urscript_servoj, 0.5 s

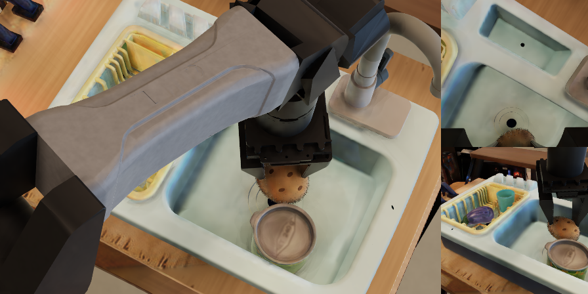R joints -20 107 89 -65 -5 -50, 322 -136 86, 13 4 -99, 50 -86 3, 35. Camera 55 -202 791, 35 18 -92, 46 -89 0
servoj([-0.3442, 1.8738, 1.5486, -1.1352, -0.0830, -0.8686])
rq_move(134)

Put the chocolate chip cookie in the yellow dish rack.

servoj([-0.3388, 1.8511, 1.5622, -1.1457, -0.0771, -0.8551])
rq_move(155)
